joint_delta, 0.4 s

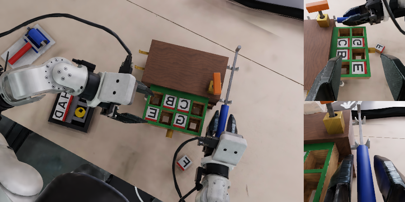R joints -17 -54 34 -33 58 8 -35, 313 -103 99, 92 29 -27, 28 -96 -10, 27. L joints -44 67 -11 -36 -66 56 -32, 242 43 177, 23 -82 -52, -96 -27 1, 48. Camera 146 -27 832, 17 10 -98, 50 -87 0

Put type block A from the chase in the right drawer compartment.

R509458471440544517472501 L618549568467612357428501
